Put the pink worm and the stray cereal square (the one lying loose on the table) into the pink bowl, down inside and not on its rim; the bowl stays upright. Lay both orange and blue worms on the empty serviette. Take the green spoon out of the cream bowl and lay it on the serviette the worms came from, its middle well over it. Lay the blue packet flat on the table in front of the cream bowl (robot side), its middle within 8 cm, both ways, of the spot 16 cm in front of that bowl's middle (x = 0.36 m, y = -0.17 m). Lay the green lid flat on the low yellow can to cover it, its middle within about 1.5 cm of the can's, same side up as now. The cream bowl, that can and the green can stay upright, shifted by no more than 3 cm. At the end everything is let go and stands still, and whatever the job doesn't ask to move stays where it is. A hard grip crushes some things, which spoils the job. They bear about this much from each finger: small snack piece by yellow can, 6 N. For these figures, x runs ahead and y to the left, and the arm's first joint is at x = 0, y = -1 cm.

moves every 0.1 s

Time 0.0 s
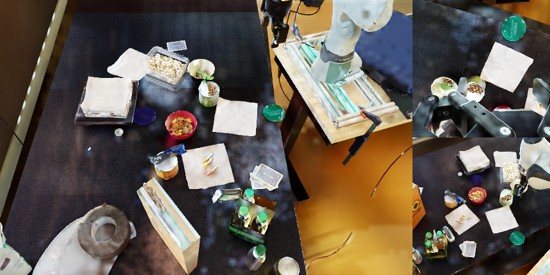C557 R551671454500599512524512404088e658585498

R495508491500498500460
R490516482499497500460
R484524473499495500460
R481529467498494499460
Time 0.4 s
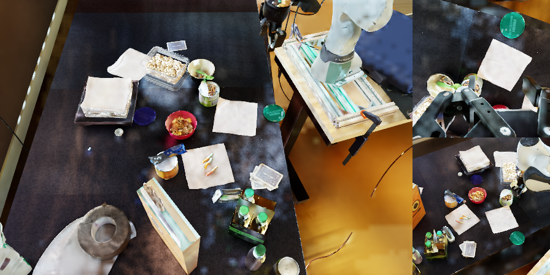C557 R548675450499599512527512405061e654584497

R480532464498494499460
R479531462498494498466
R478529461498494498475
R477527460498494499485
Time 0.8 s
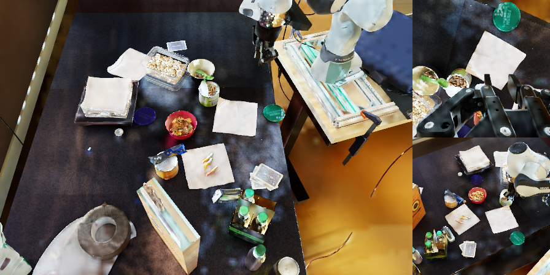C557 R543685441499599511533510406025e643581492

R476527460498494499495
R476527460498494499500
R476527461498494499500
R475528462498494499500
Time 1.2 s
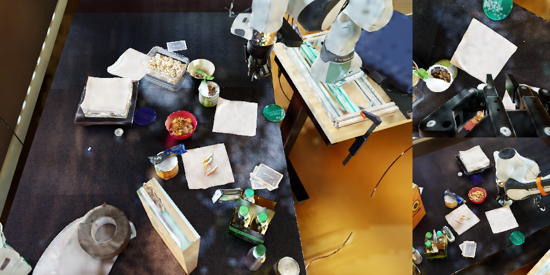C557 R538693430500600508539507408023e631581487

R474528463499493500500
R474528463499493500500
R474529462499493500500
R474529461499493500500
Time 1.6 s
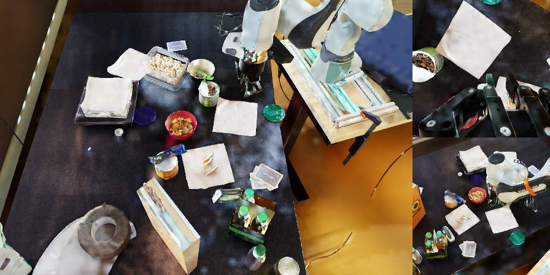C557 R532702421500600506545506411023e618582482

R474529461499494500500
R474529461499494500500
R474529461499494500500
R474529461499494500500
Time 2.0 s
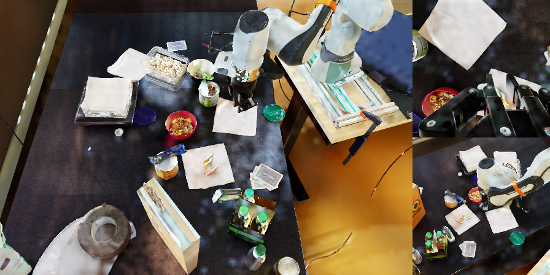C557 R527710411500600505551505414023e606586477

R474530461498495500500
R474530461498495500500
R474530461498495500500
R474530461499494500500
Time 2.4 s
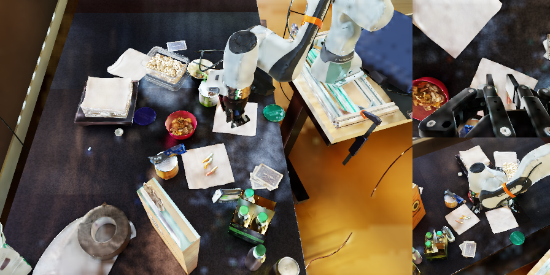C557 R521719402500600503555502417023e595592471

R474530460499494500500
R473530460499494501500
R473530460498493501500
R474529463498494501500
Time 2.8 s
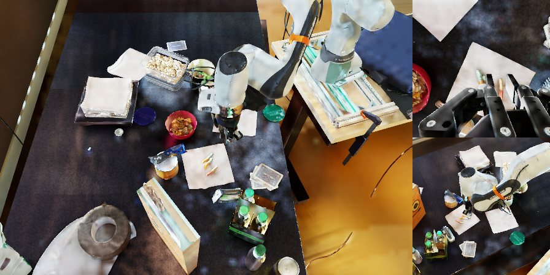C557 R516727391501600502560501420023e585599466

R477523472499495501500
R479519476499495501500
R481515479500495501500
R482512481500496501500
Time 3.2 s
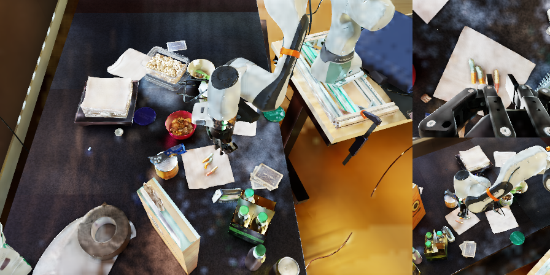C557 R512733385501600500563499422023e579606462

R485511484500496501500
R487509488501496501500
R488508490501497501500
R489506492501497501500
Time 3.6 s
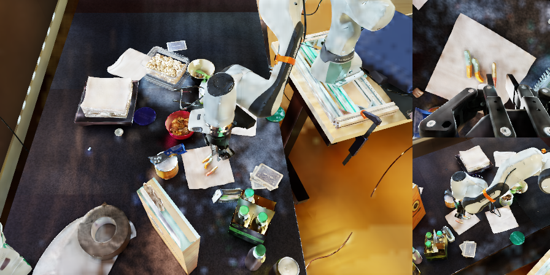C557 R510736381501600499564498423023e577610460

R489506493501497501500
R490506493502497501500
R491505494502497501500
R492503496502498501500
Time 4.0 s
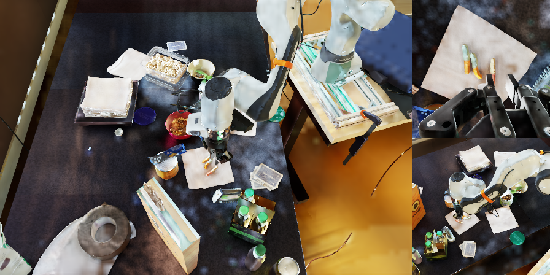C557 R508738379501600498565498424023e575612458

R494502498502498501500
R494500501502498501500
R495499502502498501500
R495499502502498501500
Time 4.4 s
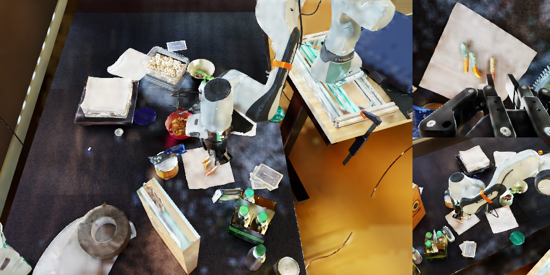C557 R508738378501600498565498424023e575613458

R495499502502498501500
R496499501
R498500500
hold
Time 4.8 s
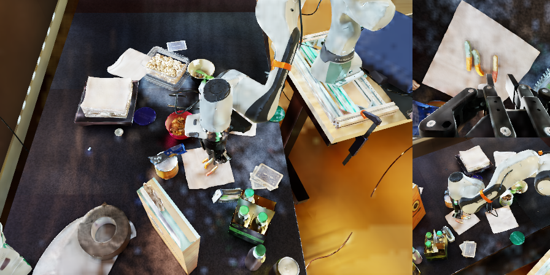C557 R507738379501600499567499425023e575613457

hold
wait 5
R501510499500498500500
R501520498500496500500
R502528497500495500500
